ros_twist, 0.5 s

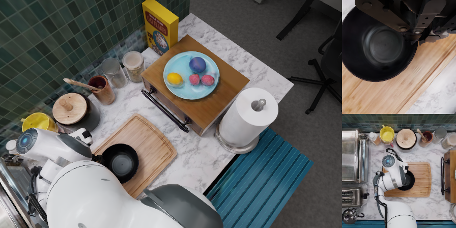R 519 62 75, -14 -11 -98, 76 63 -17, 8. Camera 226 -72 943, 25 -25 -93, -72 -69 0

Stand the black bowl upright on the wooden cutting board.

twist: {linear: {x: -0.002, y: 0.002, z: 0.001}, angular: {x: 0.00, y: 0.00, z: -0.02}}
gripper: {position: 0.036}
